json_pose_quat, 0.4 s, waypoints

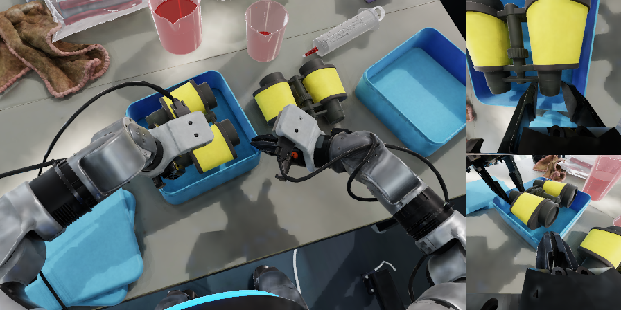R 331 -107 68, 50 73 -46, 83 -56 2, 0. L 332 31 61, 18 -27 -94, -96 -23 -12, 34. Camera 87 -9 667, 36 -8 -93, -23 -97 0
{"right": {"position": [0.331, -0.107, 0.068], "rotation": [0.236, -0.754, -0.404, -0.461], "gripper": 0.000}, "left": {"position": [0.332, 0.031, 0.061], "rotation": [0.049, 0.769, -0.617, 0.160], "gripper": 0.034}}

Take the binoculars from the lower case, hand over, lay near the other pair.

{"right": {"position": [0.326, -0.107, 0.058], "rotation": [0.239, -0.764, -0.399, -0.447]}, "left": {"position": [0.334, 0.035, 0.097], "rotation": [0.052, 0.767, -0.615, 0.174], "gripper": 0.000}}
